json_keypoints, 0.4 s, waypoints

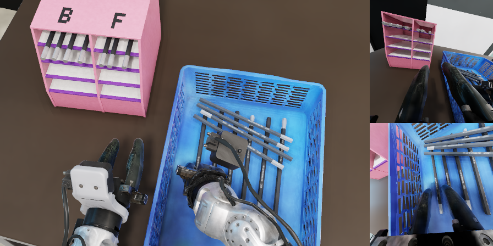R 340 59 30, 56 31 -77, 13 -95 -28, 20. L 315 166 107, 99 11 -9, 13 -96 24, 24. Camera 77 0 730, 43 14 -89, 30 -95 0
{"right": {"points": [273.5, 22.3, 123.1, 337.7, 78.0, 36.0, 343.0, 40.3, 24.9]}, "left": {"points": [195.9, 153.4, 118.4, 317.5, 145.0, 112.7, 311.9, 187.6, 102.0]}}

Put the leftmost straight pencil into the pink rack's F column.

{"right": {"points": [271.4, 26.2, 103.8, 335.7, 79.3, 15.7, 340.9, 44.9, 6.1]}, "left": {"points": [195.9, 153.4, 118.4, 317.5, 145.1, 112.7, 311.9, 187.4, 102.1]}}
